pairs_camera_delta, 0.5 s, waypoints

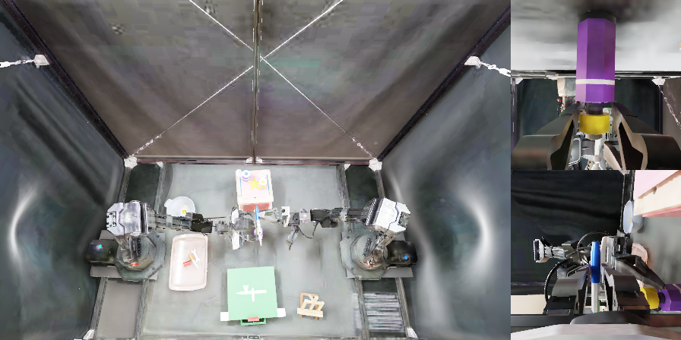R 17 177 1104, -100 2 -2, -2 42 91, 13. L 11 249 1163, 90 16 40, -4 -90 44, 30. Camera 1248, 2 -43 -90

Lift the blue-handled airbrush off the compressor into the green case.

R: position x=-4 y=-23 z=-14 rotation rx=+11.4 ry=+15.1 rz=+2.9 grip=-13 | L: position x=-13 y=-1 z=-5 rotation rx=-0.2 ry=-1.7 rz=+0.8 grip=+22
